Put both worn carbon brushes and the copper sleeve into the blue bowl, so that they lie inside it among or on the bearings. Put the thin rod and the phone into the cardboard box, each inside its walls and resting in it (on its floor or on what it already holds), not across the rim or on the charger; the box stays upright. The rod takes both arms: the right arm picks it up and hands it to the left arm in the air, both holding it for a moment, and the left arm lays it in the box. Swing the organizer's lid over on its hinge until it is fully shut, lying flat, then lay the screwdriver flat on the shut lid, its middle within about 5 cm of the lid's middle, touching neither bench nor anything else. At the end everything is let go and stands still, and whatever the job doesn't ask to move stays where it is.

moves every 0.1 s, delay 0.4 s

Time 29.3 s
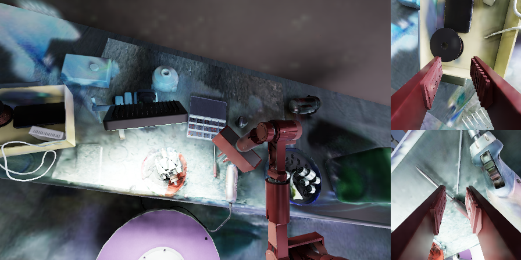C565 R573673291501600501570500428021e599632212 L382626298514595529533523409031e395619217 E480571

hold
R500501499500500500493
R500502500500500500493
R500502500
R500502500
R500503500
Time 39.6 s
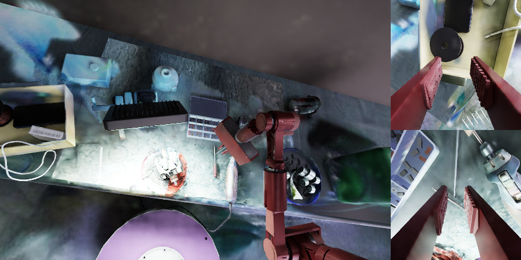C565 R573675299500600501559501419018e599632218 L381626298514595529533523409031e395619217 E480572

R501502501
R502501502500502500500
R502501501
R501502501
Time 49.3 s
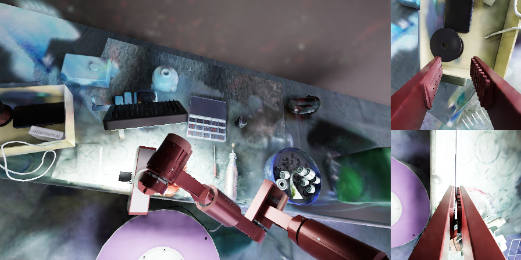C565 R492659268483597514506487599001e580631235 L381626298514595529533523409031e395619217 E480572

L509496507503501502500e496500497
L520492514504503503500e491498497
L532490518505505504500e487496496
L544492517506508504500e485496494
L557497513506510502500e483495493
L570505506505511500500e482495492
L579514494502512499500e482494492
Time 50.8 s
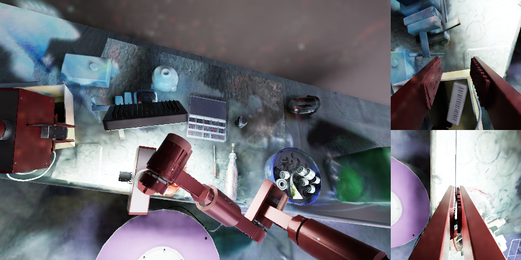C565 R492659268483597514506487599001e580631235 L451638290529592527502528404031e379613210 E480572

L505504491e499500499
L501501498
hold
hold
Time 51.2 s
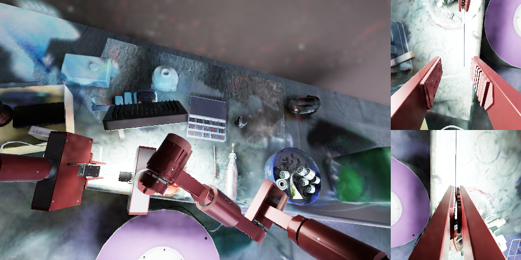C565 R492659268483597514506487599001e580631235 L468649270537592512495515401031e375612207 E480572

hold
L503505501
L507510501
Re495500488 L508512500
Re493500485 L507512501
L507512501e511508496
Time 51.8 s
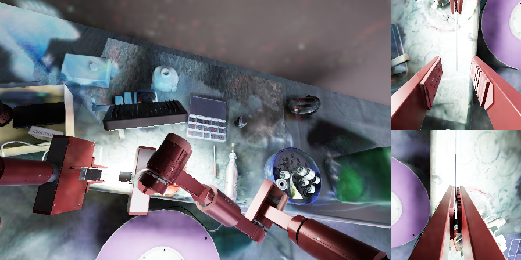C565 R492659268483597514506487599001e580631234 L469650268538592511494514401031e375612207 E480572

L508512500e513509495
L507509499
Re496499492 L503504500499500500470
Re496499492 L500500500500500500470
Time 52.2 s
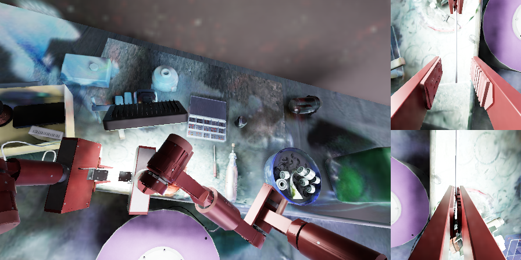C565 R492659268483597515506486599001e579631232 L472655269538592511495514401031e377614206 E480572

L500500500500500500493
hold
hold
hold
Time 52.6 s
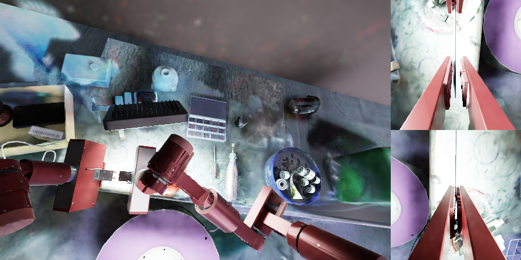C565 R492659268483597515505486599001e578631230 L474658269538592511495514401005e380616205 E480572

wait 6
R500500500500500500526
R500500500500500500526
R500500500500500500508
hold
hold
hold
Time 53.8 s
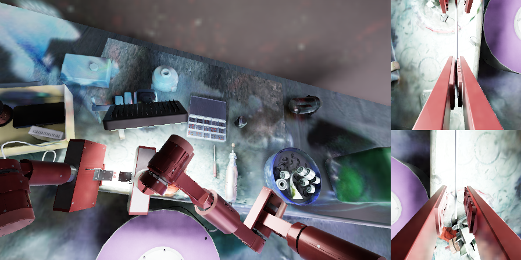C565 R492659268483597514505486599022e578631229 L474658269538592511495514401002e380616205 E480572

L495496500
L489494500
L488493501
L488493501e498501494
Re496499492 L488493500e499502493
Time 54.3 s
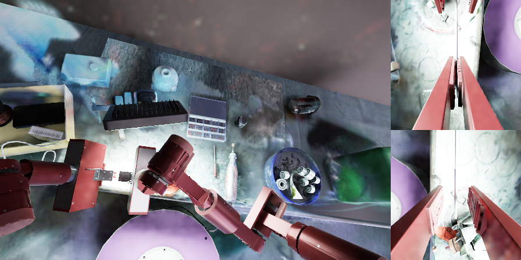C565 R492659268483597514505486599026e578631229 L474658269538592511495513401002e380616205 E480572

Re495499491 L488494499
L488493500
L490494501
L490494502499498501500
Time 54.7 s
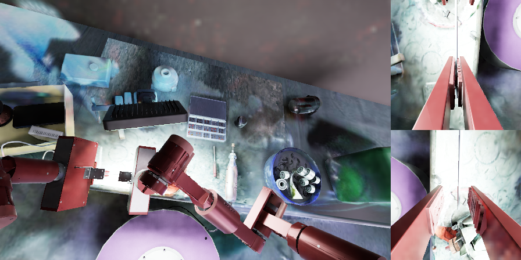C565 R492659268483597515506486599026e578631229 L469655269538592511495514401002e377615203 E480572

L489493503498497501500e503502500
L489493503498497501500e504503500
L490493503498496501500
L489493504498496501500
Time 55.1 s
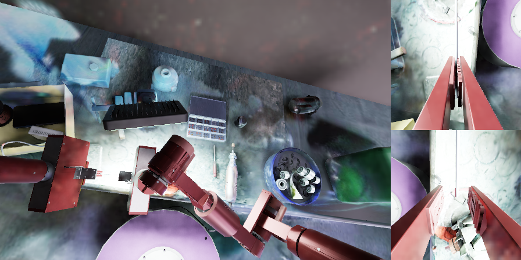C565 R492659268483597515506486599026e577631227 L465652269538592510496513401002e376615202 E480572

L489493503498497501500
Re497499495 L489492503498497501500
Re496499494 L490493503498497501500
L491494503499497501500e504503500
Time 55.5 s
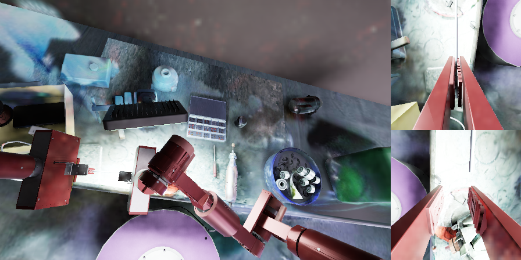C565 R492659268483597515506486599026e577631227 L460649270536593509500510401002e376615203 E480572

L492495503499497500500e505504497
L493495502499497499500
L493496502499497499500
L495496501
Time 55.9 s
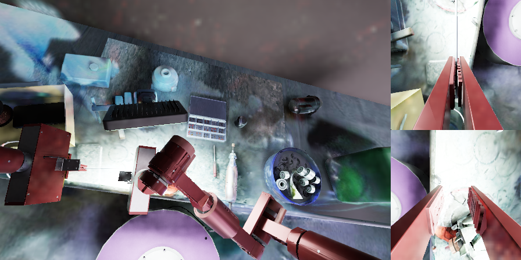C565 R492659268483597515506486599026e577630225 L455646272534594509505507400002e375613204 E480572

L495497501499498499500
L495497502
L495497502499499500500
L496498501499498500500e505504499
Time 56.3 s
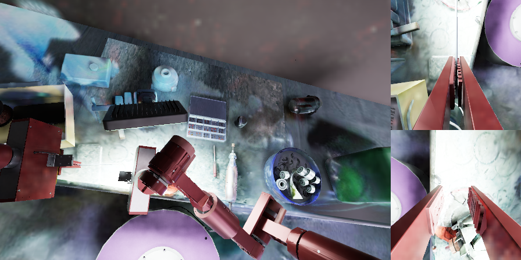C565 R492659268483597515506486599026e577630225 L453643273534594509509506401002e376614204 E480572

L496497501e506505497
L498498501
L498498501499499499500
L498498500
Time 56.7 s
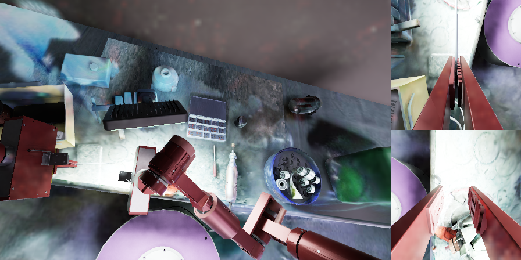C565 R492659268483597515506486599026e577630225 L450642274535593508511505401002e375614204 E480572

L498499500
L498499501
L498499501500499500500
L497499500e506504498
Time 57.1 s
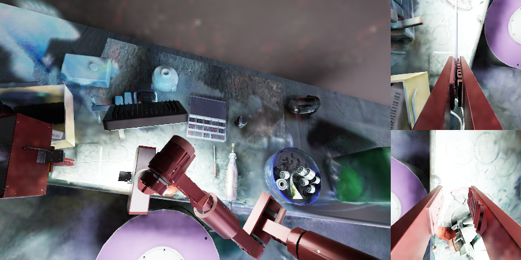C565 R492659268483597515506486599026e577630225 L449641274535593508513504401002e376615204 E480572

L498499500500499500500e507505498
L499499500
L498499501499499499500
L498499501
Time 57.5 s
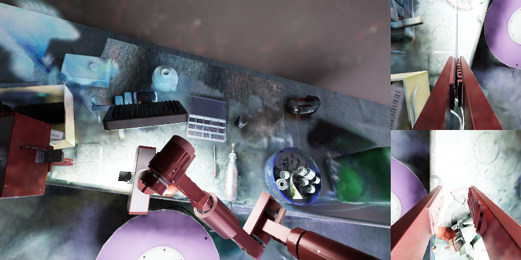C565 R492659268483597515506486599026e577630225 L448641274535593508514504401002e376615204 E480572

L498499500
L498498500
L498499501
L499499501500499500500e506504499
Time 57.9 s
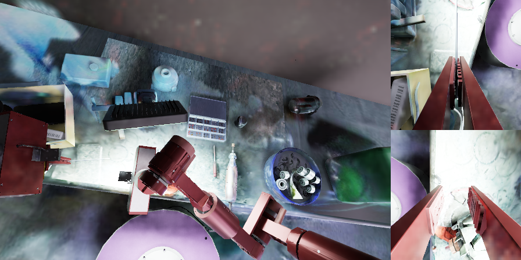C565 R492659268483597515506486599026e577630225 L447640275536593508515503401002e377616203 E480572

Le506504499
hold
hold
hold
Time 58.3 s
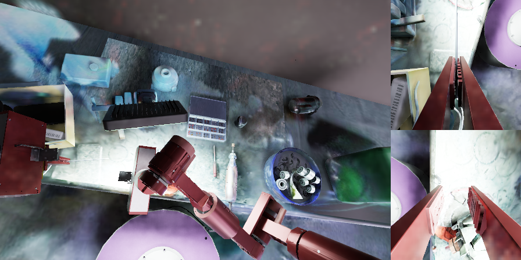C565 R492659268483597515506486599026e577630225 L447640275536593508516502401002e378616203 E480572

L494499504e500500501
L478496516501498501500e501500503
L459492530503496502500e503500506
L442489537504495502500e505501509
L432489535502494501500e506501511
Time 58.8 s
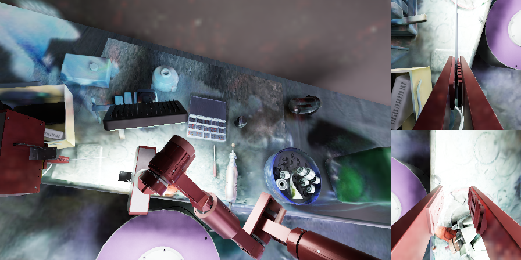C565 R492659268483597515506486599026e577630225 L446639275536593508516503401002e379616203 E480572

L428490528500494499500e507500513
L429494519500495496500e508501512
L438498509499496494500e509501512
L450503501497498493500e509501512
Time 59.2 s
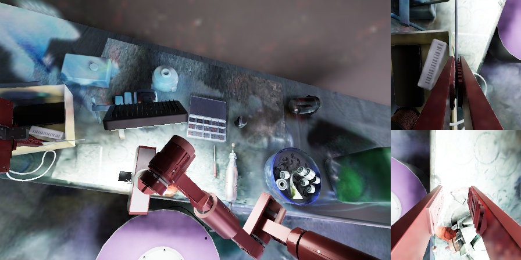C565 R492659268483597515506486599026e577630225 L426636287533593513522506403002e380617206 E480572

L463505497498500492500e508500511
L475505495499500493500e507501508
L487504496499500496500e504500505
L496501499e501500502
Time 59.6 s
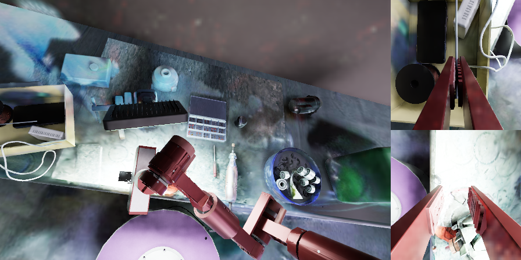C565 R492659268483597515506486599026e577630225 L397635294538592514527504404002e384617210 E480572

hold
hold
hold
hold
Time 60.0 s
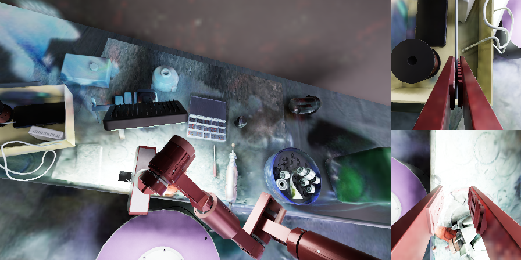C565 R492659268483597515506486599026e577630225 L387637292544589512528500404002e386617213 E480572

L500506500
L500512500
L500513500
L500514500e494502489
L500511500e492501490
L499511499
L500513500
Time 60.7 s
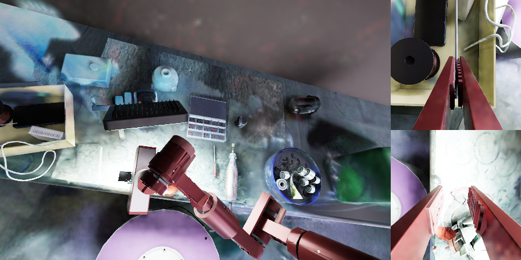C565 R492659268483597515506486599026e577630225 L387639292545589512527500404002e386618213 E480572

L501515500
L500515499
L500514499
L500514500
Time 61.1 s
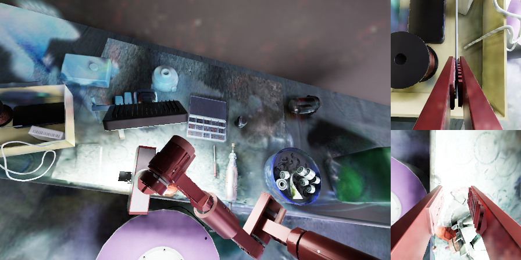C565 R492659268483597515506486599026e577630225 L387644292545588512527500404002e385618209 E480572

L500514500
L501508499
L501508499
L500512500
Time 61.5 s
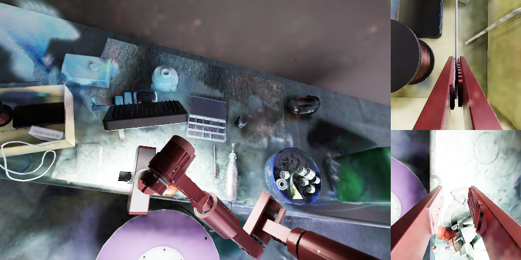C565 R492659268483597515506486599026e577630225 L387650292545588512527500404002e386620207 E480572

L500510500
L500504500500500500516
L500501500500500500516
hold
